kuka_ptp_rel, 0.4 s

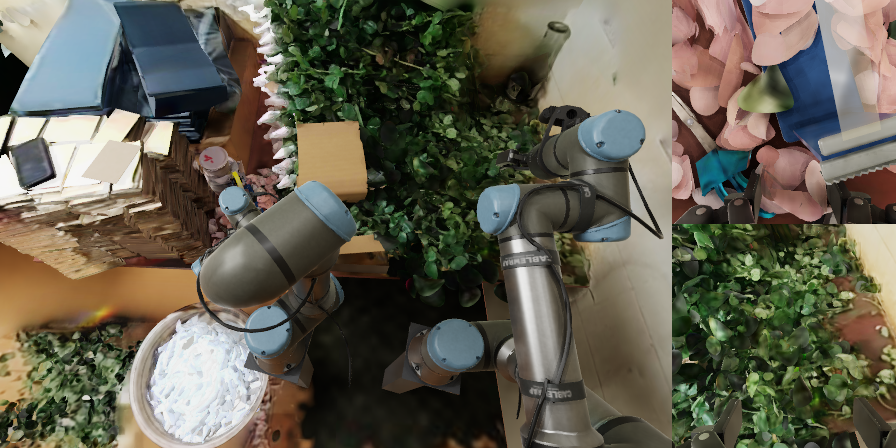R joints -72 -55 -111 -78 84 16, 360 -349 437, 48 -7 -87, -19 -98 -2, 87. L joints -33 -88 -149 -26 86 29, 343 357 28, 16 5 -99, 28 -96 0, 55. Camera -169 49 1098, 48 3 -88, 7 -100 0

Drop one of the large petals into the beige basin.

L: PTP_REL {A1 0.31, A2 5.11, A3 1.32, A4 -6.46, A5 -0.04, A6 0.31}
L: GRIP(14.4)
